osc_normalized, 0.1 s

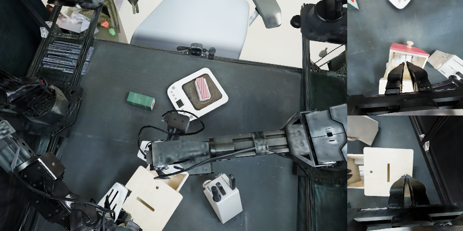R 291 -105 121, 17 46 -87, 93 -36 -1, 0. L 123 -20 101, -7 11 -99, 14 98 10, 2. Camera 178 -6 745, -29 -4 -96, -16 99 0

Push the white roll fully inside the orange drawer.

[0.000, 0.000, 0.000, 0.000, 0.000, 0.000, 1.00, -0.034, -0.065, 0.027, -0.048, 0.031, -0.094, 0.41]
